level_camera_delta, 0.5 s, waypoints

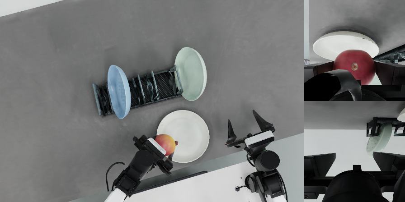R 317 1207 155, -31 19 93, -95 0 -31, 89. L 43 1241 61, 54 66 51, -69 1 72, 76. Camera 1327, 0 98 18, 100 0 0

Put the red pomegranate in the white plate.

R500500500 L555515525501499499489
